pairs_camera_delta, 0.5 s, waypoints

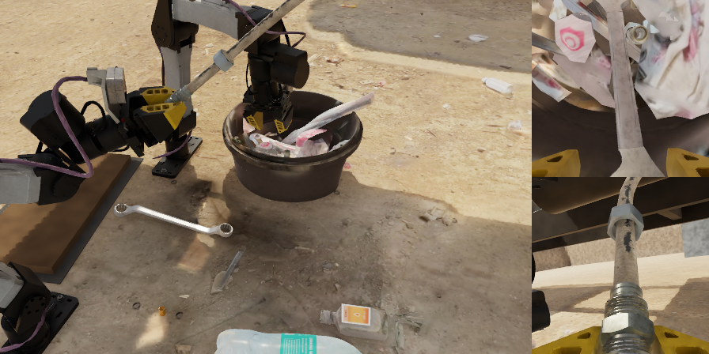R -141 -117 746, 92 -38 -11, 19 68 -71, 23. L 10 -118 1094, 11 71 70, 92 19 -33, 45. Camera 743, 0 -81 -59

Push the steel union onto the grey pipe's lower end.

R: position x=+3 y=-2 z=+0 rotation rx=+0.4 ry=+0.6 rz=-0.3 grip=-23 | L: position x=+9 y=+4 z=+11 rotation rx=-0.4 ry=-5.0 rz=+0.6 grip=+1
